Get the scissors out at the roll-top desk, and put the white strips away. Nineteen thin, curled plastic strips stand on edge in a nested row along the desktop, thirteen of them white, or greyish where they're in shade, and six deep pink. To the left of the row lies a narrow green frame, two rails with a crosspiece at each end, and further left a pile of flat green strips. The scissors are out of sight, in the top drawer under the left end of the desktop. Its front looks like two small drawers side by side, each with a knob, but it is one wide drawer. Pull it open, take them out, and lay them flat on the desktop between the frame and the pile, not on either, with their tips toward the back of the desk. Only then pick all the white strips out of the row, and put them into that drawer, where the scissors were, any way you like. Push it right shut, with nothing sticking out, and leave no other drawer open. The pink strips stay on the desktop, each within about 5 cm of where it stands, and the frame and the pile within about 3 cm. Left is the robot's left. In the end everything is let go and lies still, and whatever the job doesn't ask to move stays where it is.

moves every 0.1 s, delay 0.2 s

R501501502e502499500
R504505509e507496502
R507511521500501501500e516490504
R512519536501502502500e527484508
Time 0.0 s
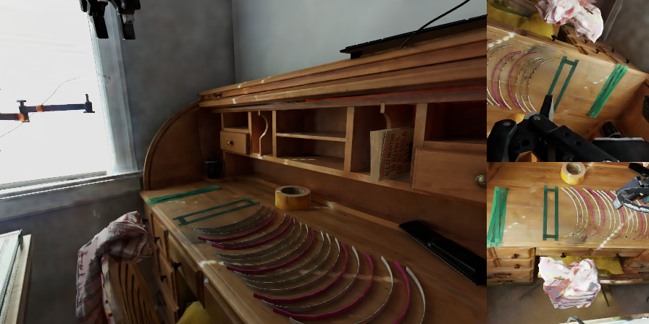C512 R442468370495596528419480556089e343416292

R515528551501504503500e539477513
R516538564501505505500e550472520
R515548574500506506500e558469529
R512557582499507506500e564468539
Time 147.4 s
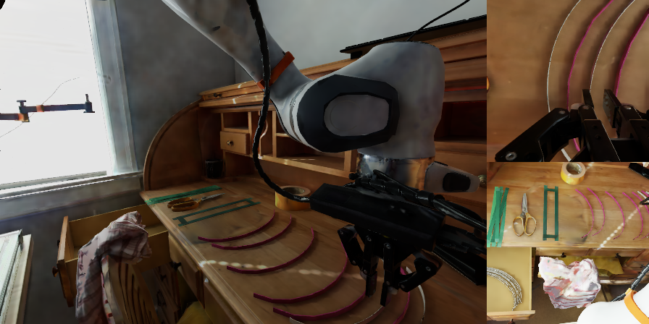C512 R548574328499600501439498579019e448446327

R506509500499502498500
R506505501499502497500
R506503501499502497500
R506502501499502497500
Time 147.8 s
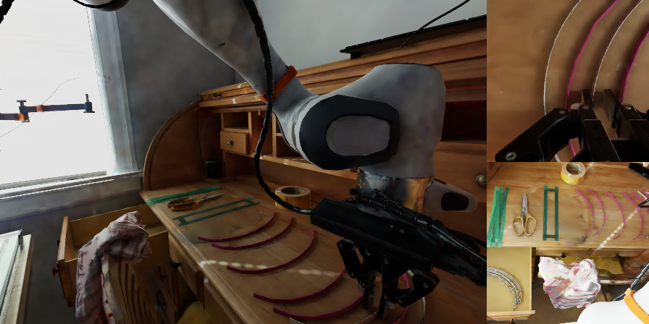C512 R548579328497600501439497580019e450449327

R506502501499502497500
R506502501499502497500
R505503501499502497500
R504503501499502498492
R502502500499502499492
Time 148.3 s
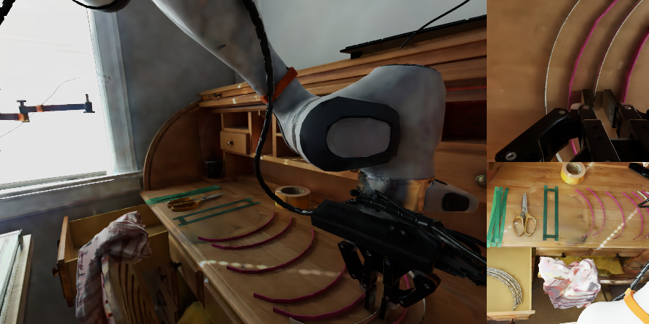C512 R549579328499600501440498580019e450450327

R501501499499501500483
R500500498499500500489
R500500498499500500491
hold
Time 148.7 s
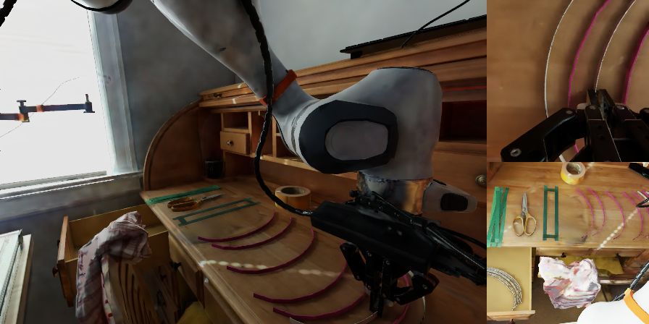C512 R550579329500600501441499581005e450450328

R500500499
hold
R500490499
R500480499
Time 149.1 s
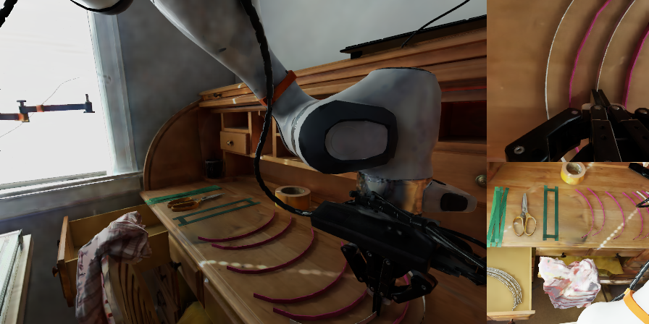C512 R550579328500600501441500581001e450450328

R500464500
R497449501
R489440506
R481436511
R469442520500500503499
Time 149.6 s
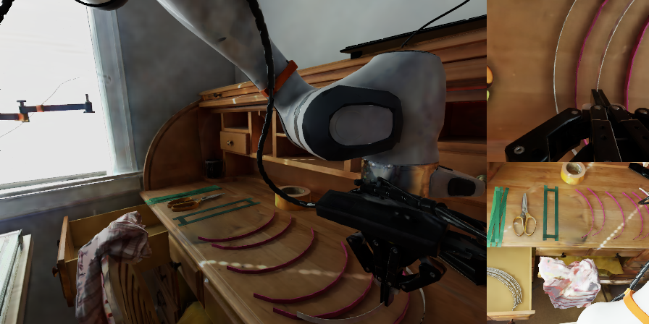C512 R553573328502600500441501581001e449447328

R458449527500500504499
R460465522500499504499
R465478514500499504499
R472488505500500504499
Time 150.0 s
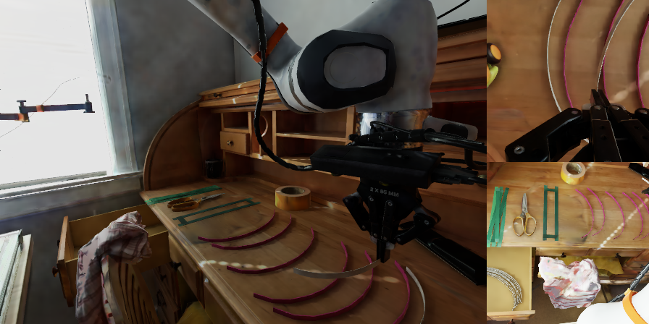C512 R551558333503600500441502581001e444438330

R477493499500500503499
R481495498500500503499
R483494498
R486492498
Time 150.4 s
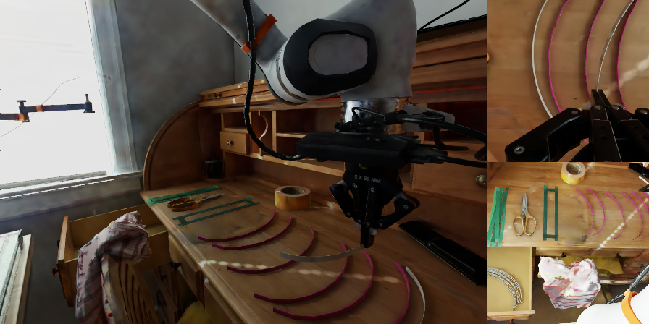C512 R547555336502600500441501581001e441434331

R490493498
R493495499
R497498500
hold
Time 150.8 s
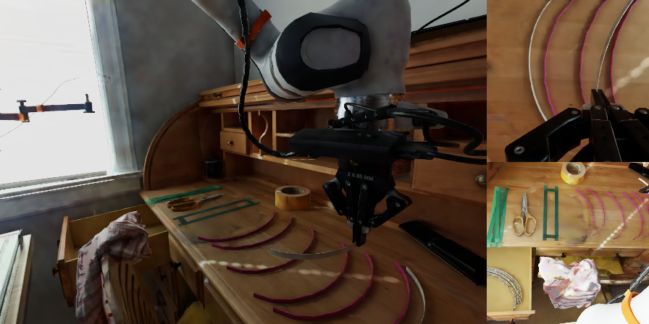C512 R543553335500600500441500581001e439431331

R502503502
R503503501
R503502500
R503502500
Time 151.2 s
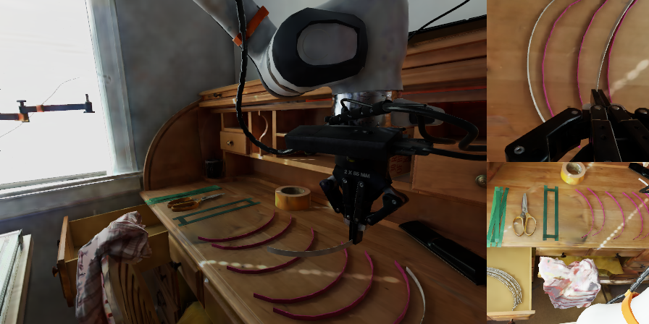C512 R543553336500600500441500581001e438430331

R503502500
R503502500
R503502500
R503502500
R503502500
R503502500
R504501500
R504501500
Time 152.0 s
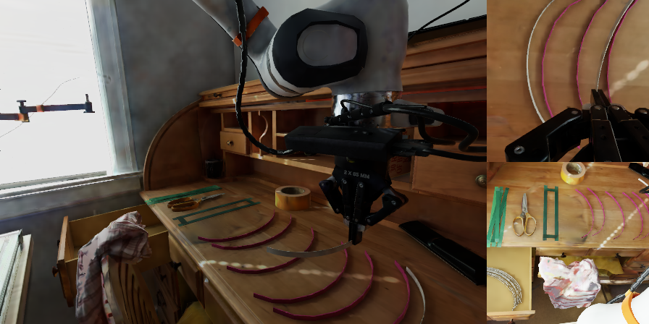C512 R542553336500600500441500581001e438431331

R503500500
R502500500
hold
hold
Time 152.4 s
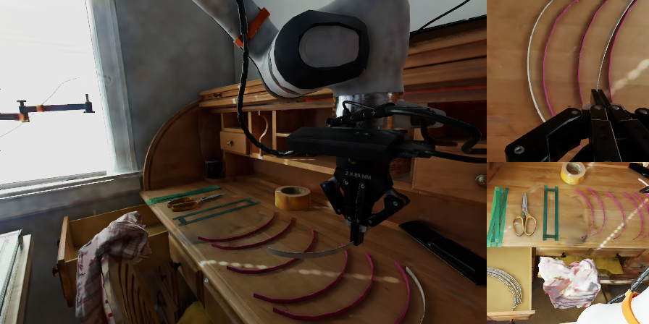C512 R543554336500600500441500581001e439431331

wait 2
R497500510500499500499e499498504
R488501540500495500499e495494513
R473502582500491500499e488488527
R448503629500485501499e478481542
R452501607500489500499e478481537
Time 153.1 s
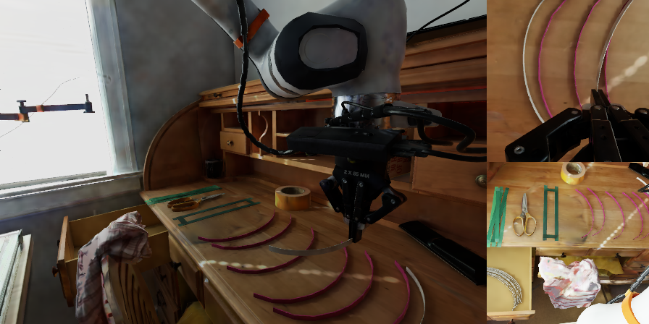C512 R542554343499600501438499578001e438431334

R427498625500486499499e466472543
R397496635500482498499e453465545
R412494598499486498499e458468532
R380494611499482498499e447464535
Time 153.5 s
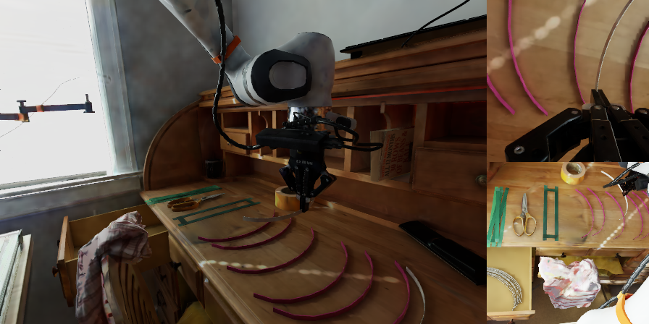C512 R529557379497600502427496568001e435429344

R412492565499488497499e458471519
R380494575500484497499e447467521
R411494545500489497499e457473511
R373496556500484497499e445470514
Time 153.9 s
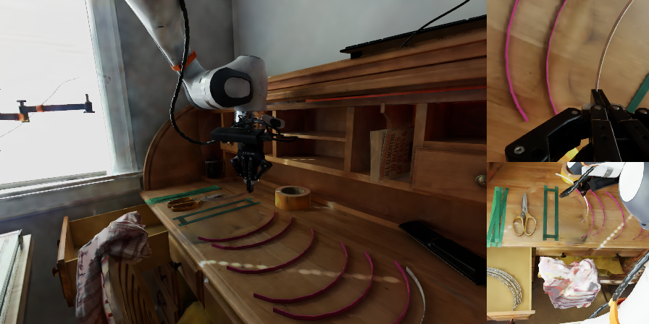C512 R499557415496600502416496554001e425423355

R406494533500488497499e456475507
R372495536500484496499e445472506
R351495529500480496499e437471502
R382495515500485496499e448475498
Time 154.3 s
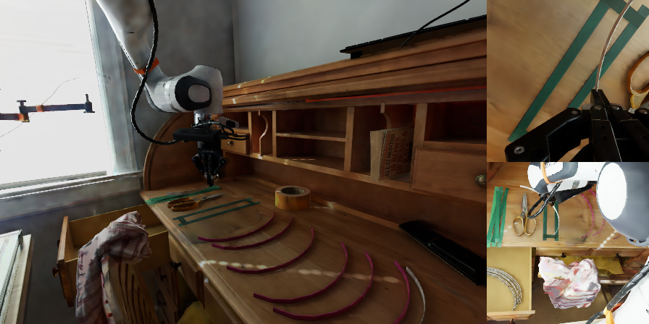C512 R467558434496600501408496539001e414418361

R376495504500484496499e445475493
R389495490501485496499e449476487
R401496482501486496499e454479484
R425496479502490496499e463482483
